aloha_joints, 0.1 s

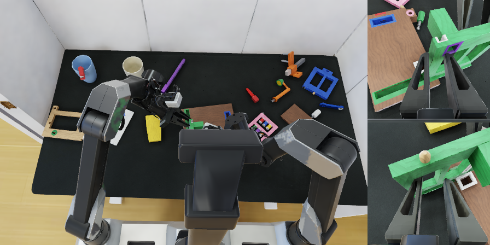R joints 44 109 -36 -37 16 -25, 260 -2 110, 24 76 -61, 95 -30 0, 27. L joints -22 130 -92 38 -60 78, 331 41 120, -29 -85 -44, -96 27 12, 20. Camera -30 40 968, 39 1 -92, 1 -100 -1
[-0.376, 2.266, -1.599, 0.655, -1.045, 1.362, 0.21, 0.776, 1.903, -0.630, -0.649, 0.282, -0.435, 0.29]

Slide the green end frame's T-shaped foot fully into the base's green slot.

[-0.375, 2.264, -1.605, 0.606, -1.041, 1.352, 0.19, 0.817, 1.884, -0.649, -0.680, 0.351, -0.431, 0.32]
